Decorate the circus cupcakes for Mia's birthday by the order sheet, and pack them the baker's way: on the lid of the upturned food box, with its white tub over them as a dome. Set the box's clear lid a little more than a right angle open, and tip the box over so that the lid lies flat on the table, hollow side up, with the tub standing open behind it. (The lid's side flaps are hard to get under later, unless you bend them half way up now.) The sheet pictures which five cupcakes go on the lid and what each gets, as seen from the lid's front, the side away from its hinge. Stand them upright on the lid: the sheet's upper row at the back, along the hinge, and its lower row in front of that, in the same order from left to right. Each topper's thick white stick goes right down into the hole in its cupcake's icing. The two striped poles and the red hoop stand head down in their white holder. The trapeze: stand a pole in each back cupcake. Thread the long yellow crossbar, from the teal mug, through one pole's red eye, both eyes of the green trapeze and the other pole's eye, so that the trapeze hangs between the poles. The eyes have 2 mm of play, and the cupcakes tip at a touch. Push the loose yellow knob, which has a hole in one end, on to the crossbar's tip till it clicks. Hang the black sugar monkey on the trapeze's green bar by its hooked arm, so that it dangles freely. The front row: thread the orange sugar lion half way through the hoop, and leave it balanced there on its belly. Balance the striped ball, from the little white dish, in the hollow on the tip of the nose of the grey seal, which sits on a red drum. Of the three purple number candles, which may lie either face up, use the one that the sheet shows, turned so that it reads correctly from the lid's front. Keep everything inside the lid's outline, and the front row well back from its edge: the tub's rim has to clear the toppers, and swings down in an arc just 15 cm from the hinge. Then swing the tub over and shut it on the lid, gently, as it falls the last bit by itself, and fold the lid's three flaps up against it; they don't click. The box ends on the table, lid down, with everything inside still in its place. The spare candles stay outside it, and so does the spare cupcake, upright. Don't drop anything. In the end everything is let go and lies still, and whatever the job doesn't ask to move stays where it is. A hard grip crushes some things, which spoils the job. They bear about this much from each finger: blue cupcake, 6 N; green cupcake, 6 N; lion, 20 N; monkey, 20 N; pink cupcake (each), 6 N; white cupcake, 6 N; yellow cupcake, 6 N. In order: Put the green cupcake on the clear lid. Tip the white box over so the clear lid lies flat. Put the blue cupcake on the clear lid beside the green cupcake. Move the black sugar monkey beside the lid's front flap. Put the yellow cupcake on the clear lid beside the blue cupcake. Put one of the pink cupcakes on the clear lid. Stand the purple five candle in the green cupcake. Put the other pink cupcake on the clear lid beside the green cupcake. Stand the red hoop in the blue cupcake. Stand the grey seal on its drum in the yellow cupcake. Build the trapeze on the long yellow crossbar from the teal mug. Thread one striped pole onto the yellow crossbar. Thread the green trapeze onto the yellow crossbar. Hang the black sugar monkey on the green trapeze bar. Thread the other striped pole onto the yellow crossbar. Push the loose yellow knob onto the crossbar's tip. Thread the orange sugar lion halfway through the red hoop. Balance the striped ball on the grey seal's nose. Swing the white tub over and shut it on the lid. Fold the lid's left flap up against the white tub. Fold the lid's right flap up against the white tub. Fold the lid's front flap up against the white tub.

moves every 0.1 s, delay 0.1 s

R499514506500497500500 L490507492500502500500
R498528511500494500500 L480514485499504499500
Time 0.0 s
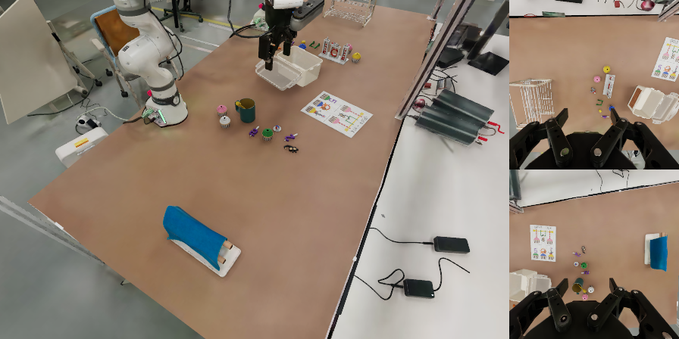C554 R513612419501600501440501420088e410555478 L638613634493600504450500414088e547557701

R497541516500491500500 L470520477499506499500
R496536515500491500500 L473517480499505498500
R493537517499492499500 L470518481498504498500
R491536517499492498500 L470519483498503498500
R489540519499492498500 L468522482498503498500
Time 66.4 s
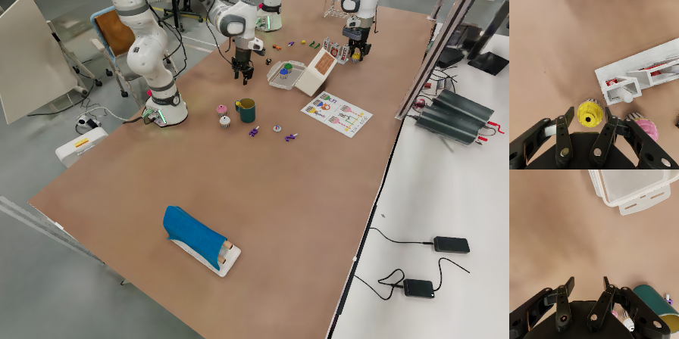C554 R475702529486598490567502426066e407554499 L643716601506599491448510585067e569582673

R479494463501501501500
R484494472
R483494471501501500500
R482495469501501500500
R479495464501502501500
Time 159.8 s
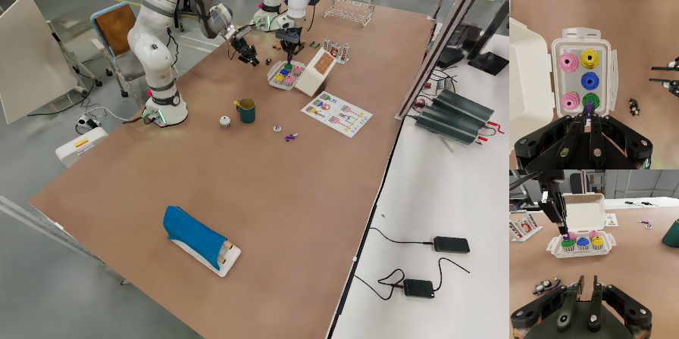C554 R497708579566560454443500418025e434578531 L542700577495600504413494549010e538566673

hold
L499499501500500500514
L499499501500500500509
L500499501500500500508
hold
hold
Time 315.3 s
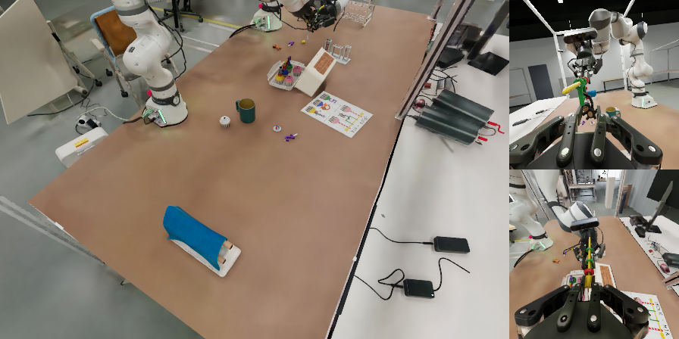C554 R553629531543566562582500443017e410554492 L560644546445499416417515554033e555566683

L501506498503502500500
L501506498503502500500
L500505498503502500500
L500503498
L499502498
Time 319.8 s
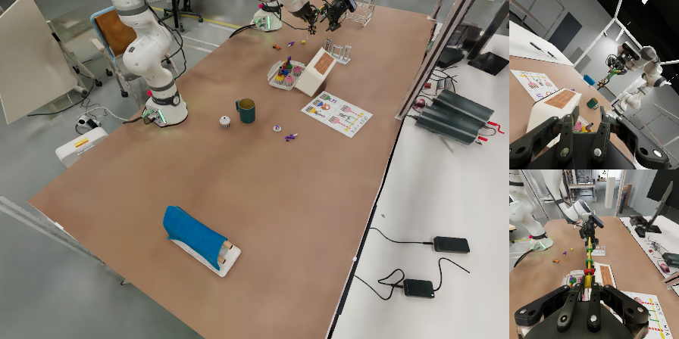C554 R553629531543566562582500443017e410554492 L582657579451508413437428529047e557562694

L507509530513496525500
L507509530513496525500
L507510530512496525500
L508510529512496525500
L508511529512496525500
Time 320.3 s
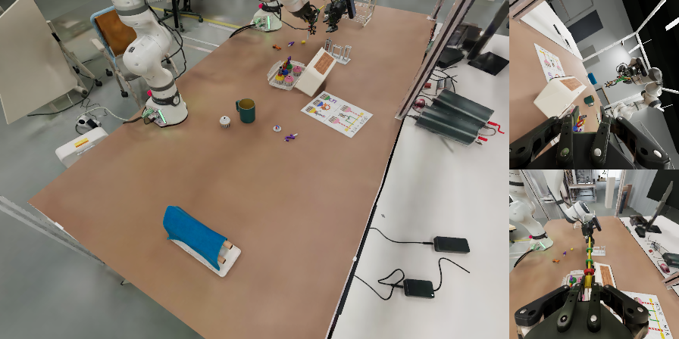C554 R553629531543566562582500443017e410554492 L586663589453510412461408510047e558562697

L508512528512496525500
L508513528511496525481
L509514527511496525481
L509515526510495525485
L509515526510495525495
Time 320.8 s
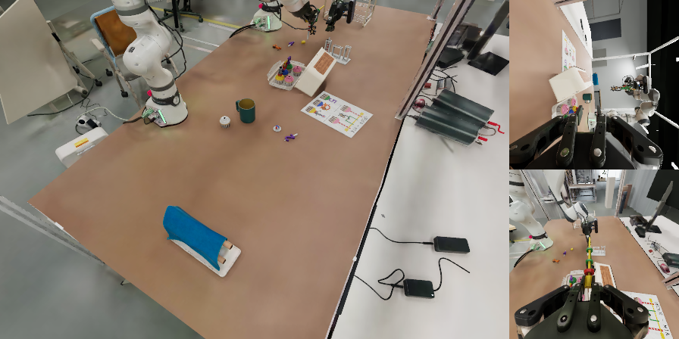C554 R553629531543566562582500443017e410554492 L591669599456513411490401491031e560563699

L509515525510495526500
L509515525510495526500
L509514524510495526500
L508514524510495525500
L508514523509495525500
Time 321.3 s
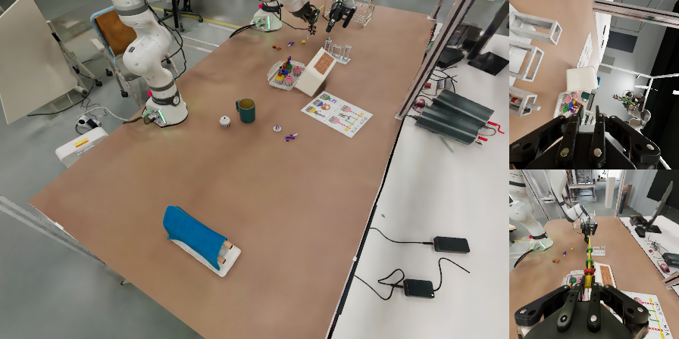C554 R553629531543566562582500443017e410554492 L595675609459514410522406475028e564565701

L508514522509495525500
L508513521509495526500
L508513520509495526500
L508512519508495526500
L508512517508495525500
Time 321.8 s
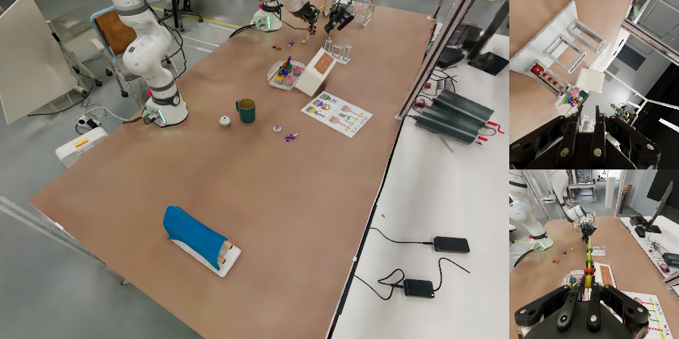C554 R553629531543566562582500443017e410554492 L599681618462516409552423464028e568567702

L509512516508495525500
L509512515508494525500
L509511513508494525500
L508510512507494525500
L506506507504497518500
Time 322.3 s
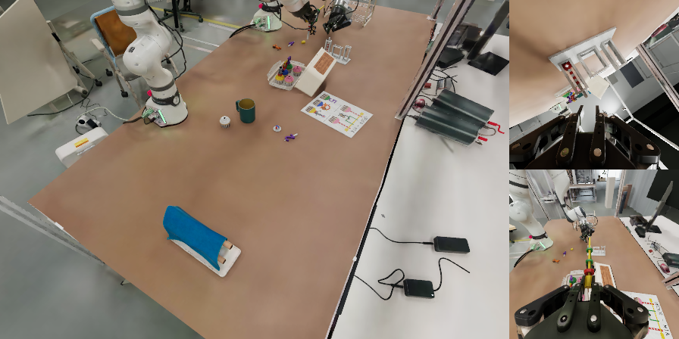C554 R553629531543566562582500443017e410554492 L602686624465518408576449461028e571569704

L505505506504497517500
L505505505504497517500
L504504505503497515500
L504505505504496516500
L505505505504496517500
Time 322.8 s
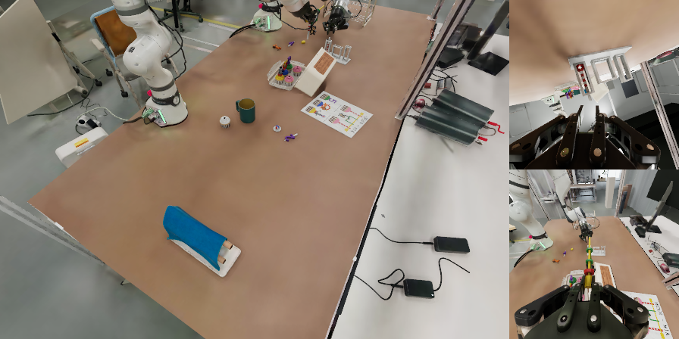C554 R553629531543566562582500443017e410554492 L603689627466518408588471462028e573570704

L504504504503496516500
L504505503504495518500
L504505503505495520500
L504504501503496515500
L504502500501497509500
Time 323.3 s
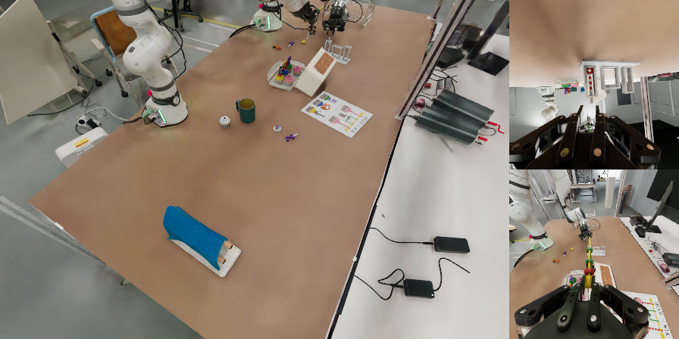C554 R553629531543566562582500443017e410554492 L604691629467519407594495466028e574571704

L504501499499499504500
L504500498
L503500498
L503500498
L502499498
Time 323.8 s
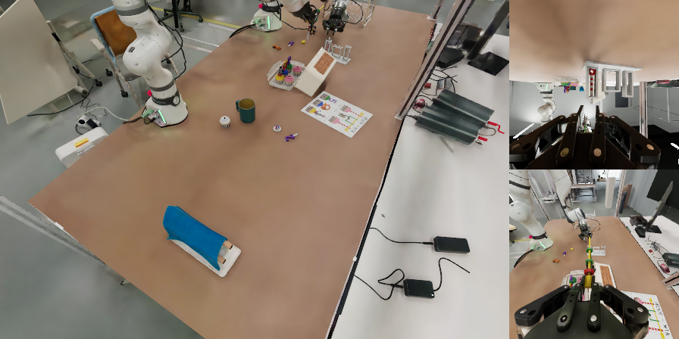C554 R553629531543566562582500443017e410554492 L604691629468519407594501467028e574571704

L502499498
L501499499
hold
hold
hold
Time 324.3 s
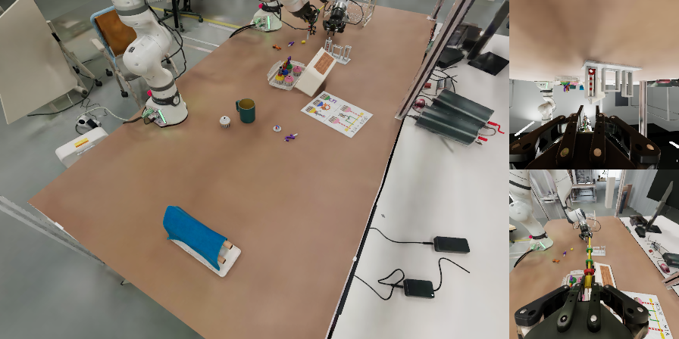C554 R553629531543566562582500443017e410554492 L605691629467517407594502467028e575572704

hold
R500500500502500499490 L497501491500498499500
R500499500503500499490 L495502485
R500499500504500498490 L492503480500497499500
R501499500504501498490 L489506480
R501500499503500497490 L489508483
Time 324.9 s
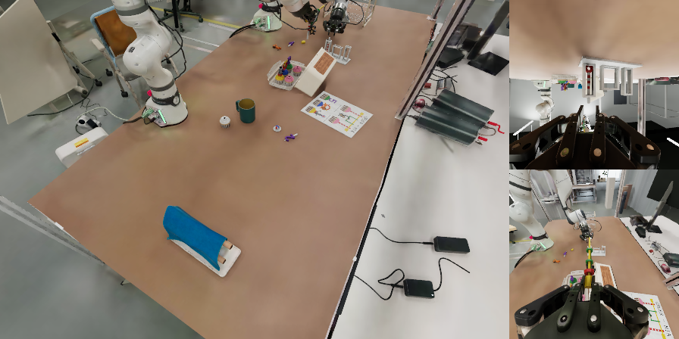C554 R553629532543565562582501443017e410554492 L605690626469515406595501469028e575572703

R500500499502500498490 L491509486503499499500
R500501498502500498490 L493509488503499499500
R499501498 L494508489503499499500
R499501498 L494509489503499499500
L494509490503499498500
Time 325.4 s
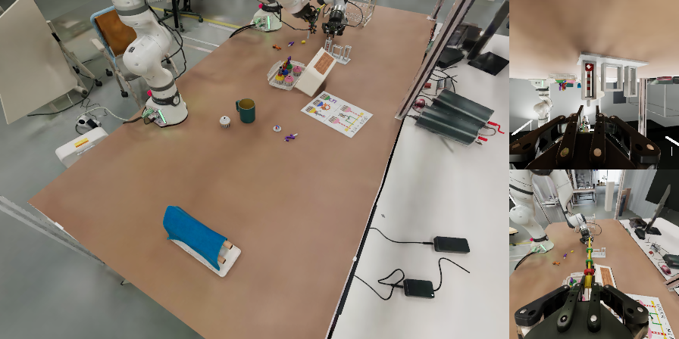C554 R553629532544563564582501443017e410554492 L603691621469514406595501469028e575573701

L494509492503499498500
L495508495504499498500
L495507497504499499500
L496507498503499499500
L496506498503499499500
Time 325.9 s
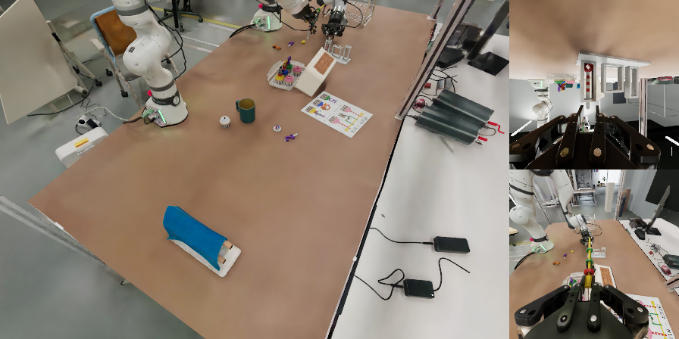C554 R553629531544563564582501443017e410554492 L603691620470514406595500470028e575573701

L496506498503500499500
L496505498503500499500
L497502498
L498500499
L499498500
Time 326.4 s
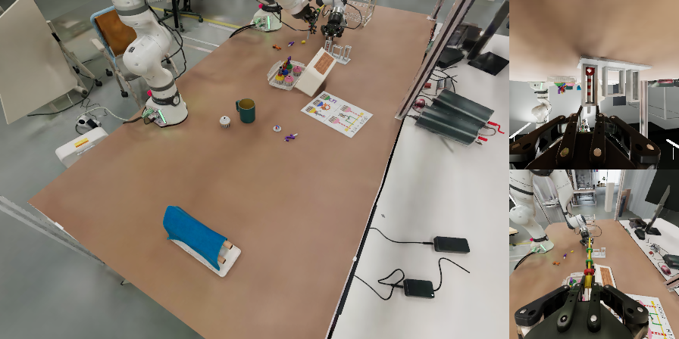C554 R553629531544563564582501443017e410554491 L602693619470517406595501470028e575573700

L500497501
L500497501
L500497501
L500498501
hold
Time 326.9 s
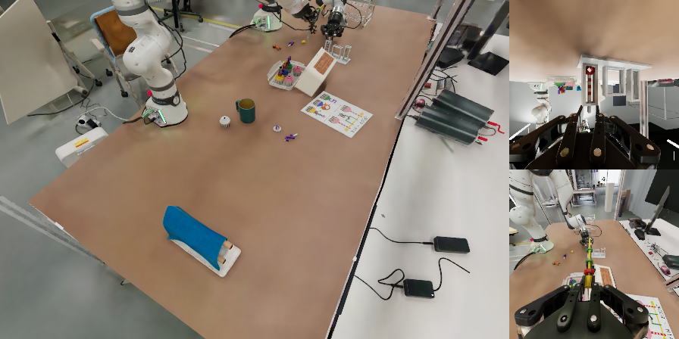C554 R553629531544563564582500443017e410554492 L601693619470517406595500470028e574572700

hold
hold
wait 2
L501501501500500500472
L501501501500500500472
L501501501500500500476
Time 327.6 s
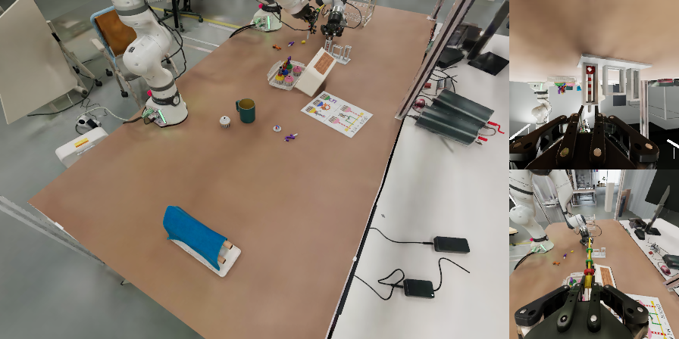C554 R553629531544563564582500443017e410554492 L601693619470517406595500470019e574572700

L501500500500500500486
L501500500500500500493
L501500500500500500493
L501500500500500500493
L501500500
L501500500
L501500500
L501500500
L499493501
L497485501
L496477501
L495470502
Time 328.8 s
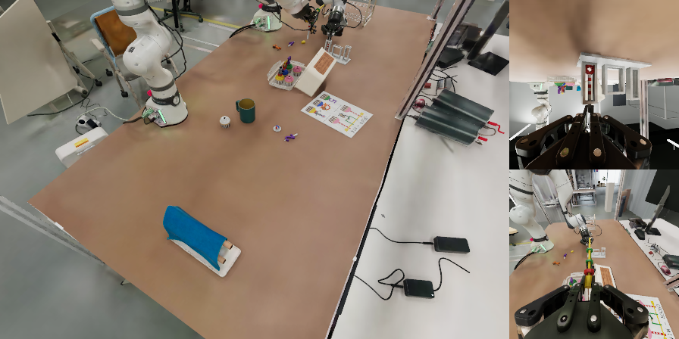C554 R553629531544563564582500443017e410554492 L602692619471517406595499470007e573571700

L494466502
L494464502
L494463502
L493463502
L493463502
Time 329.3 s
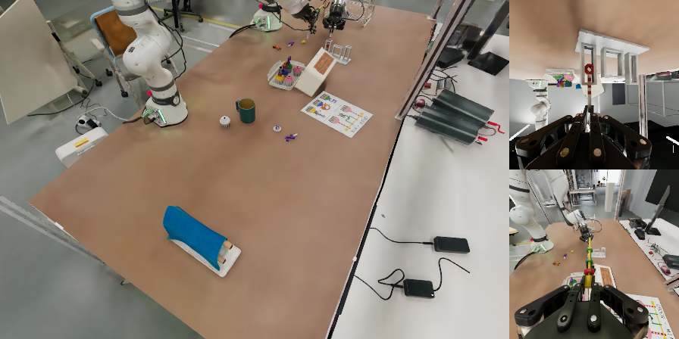C554 R553629531544563564582500443017e410554492 L602681619472517406596498471007e566565703

L492464502
L491464502
L491465502501502502493
L491465502501502502493
L490465502501502502493
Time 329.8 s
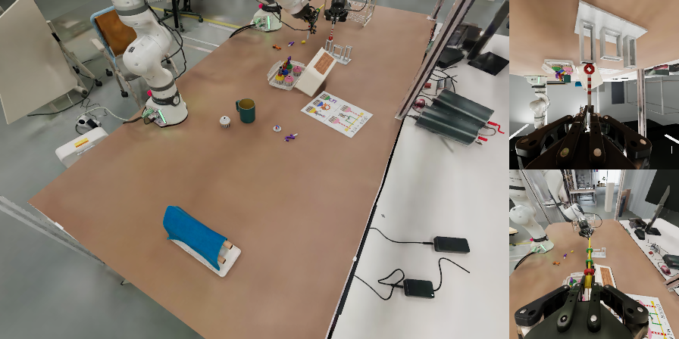C554 R553629531544563564582500443017e410554492 L603670619473517405596498472007e557560706

L490465502501502503493
L489466502501503503493
L488470501499504498493
L488473500497506494493
L487479497494509488493
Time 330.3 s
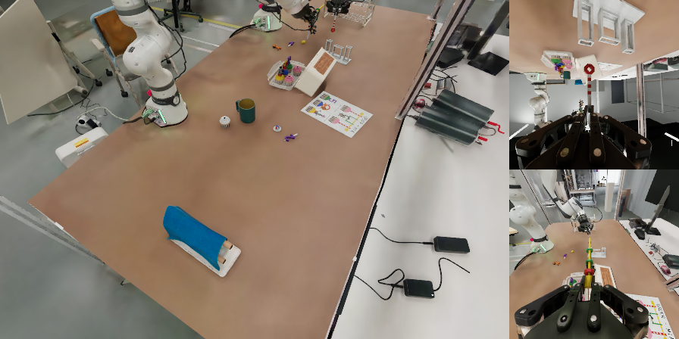C554 R553629531544563564582501443017e410554492 L603659619473517405596496472007e549556709

L486484495491511483493
L486488492489512479493
L488490490489513478493
L489491488488513477493
L490492487488514477493
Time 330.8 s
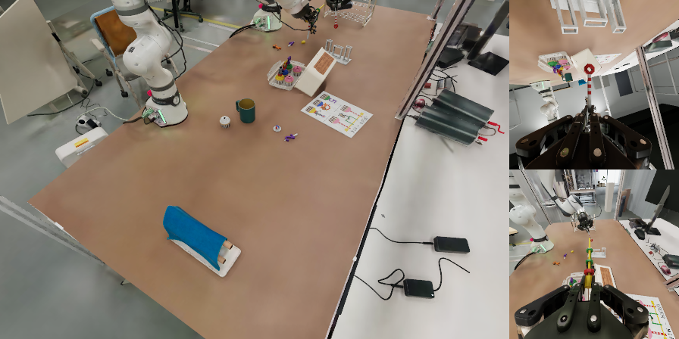C554 R553629531544563564582501443017e410554492 L601653617468515406590472465007e546555710

L490494486487514477493
L490496485486513477493
L491497485486513478493
L491499485487512481493
L492499487489511484493
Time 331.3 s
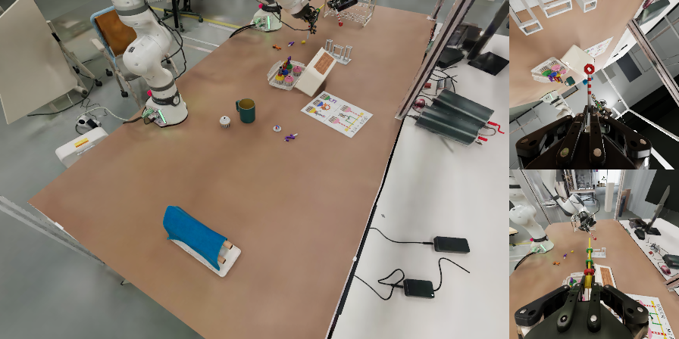C554 R553629531544563564582501443017e410554492 L598650613462512408573443462007e548556708

L492500488490510486493
L492500489490509487493
L492500489490509487493
L492500490492508489493
L494500493494507493493
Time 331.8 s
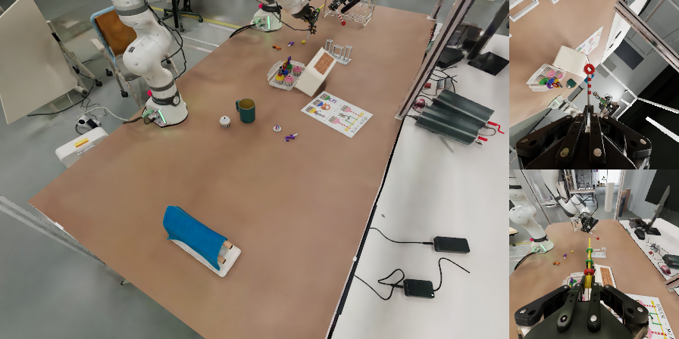C554 R553629531544563564582501443017e410554492 L597650609458510410558426465007e550557707

L495500495496506497493
L495501497497505499493
L495501498498505500493
L495501498498505500493
L496501498499504500493
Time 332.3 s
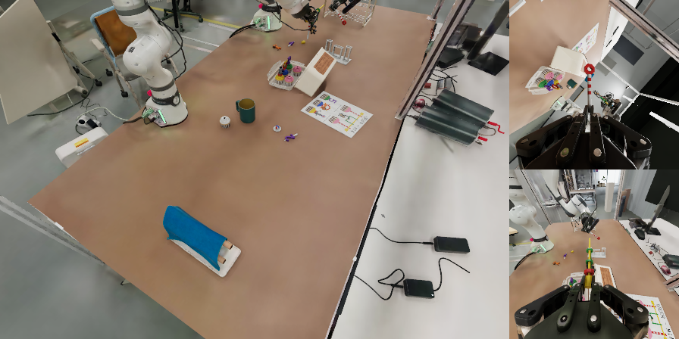C554 R553629531544563564582501443017e410554492 L596649608456509411554423466007e551557706

L498502498
hold
hold
hold
hold
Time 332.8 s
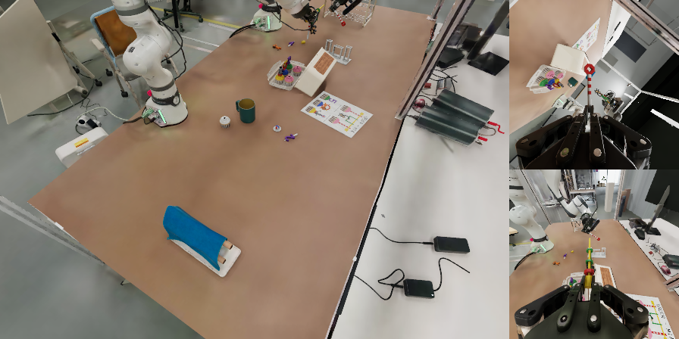C554 R553629531544563564582501443017e410554492 L596650608453508412553423465007e553558705

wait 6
L497498496495502494493
L495497491491504487493
L493496486487506482493
L493497482485506480493
L494499480484507479493
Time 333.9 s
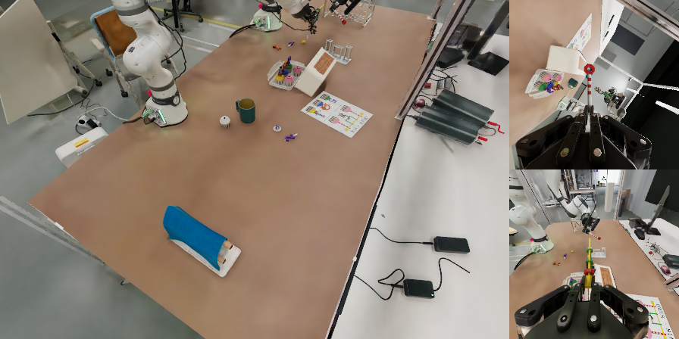C554 R553629531544563564582500443017e410554492 L594649606451507413541414470007e553558704

L495501480483507480493
L496502479483506480493
L496502479482506480493
L496502478482506480493
L496501477481506481493
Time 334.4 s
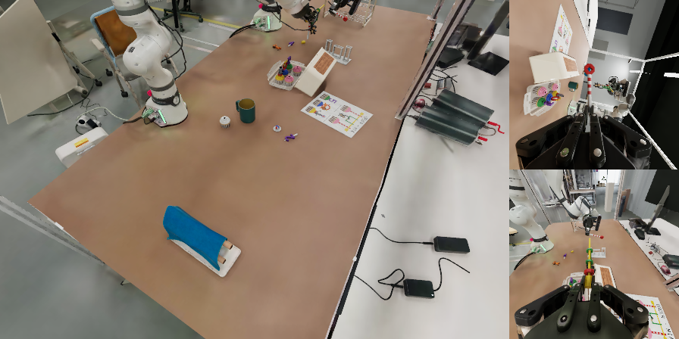C554 R553629531544563564582500443017e410554492 L590648600445504417513402486007e556560702

L496501477481505481493
L496502477481505482493
L496502477480505482493
L496502476480504482493
L496502476479504482493
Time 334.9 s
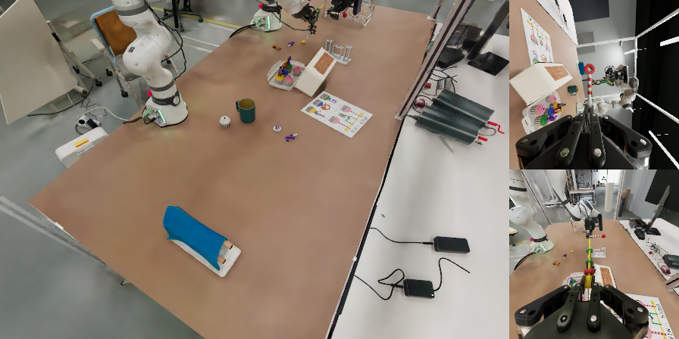C554 R553629531544563564582500443017e410554492 L587648593439501421487401509007e560563698

L496502475479504483493
L496501475479504483493
L496501475479503484493
L496501476478503484493
L496502476478503484493
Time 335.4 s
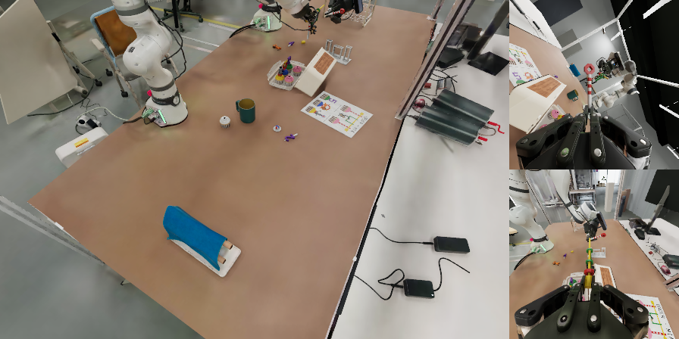C554 R553629531544563564582500443017e410554492 L583648585433497425465413534007e564566694

L496502476478502484493
L497502476478502485493
L496501476478502485493
L496501477477502485493
L496501477477502486493
